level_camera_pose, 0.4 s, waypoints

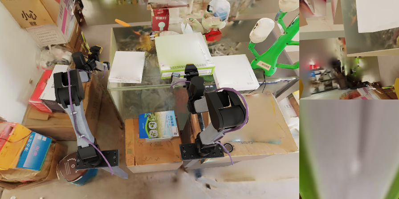R 186 744 584, -6 9 99, -1 -100 9, 47. L -314 811 747, 44 27 86, -10 96 -25, 93. Camera 896, -2 88 47, 100 2 0
R546686396494509599499400509047 L422703437544527586490596475093

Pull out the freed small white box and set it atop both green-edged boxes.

R546683396494503600500400503004 L427709458556526578489596476093
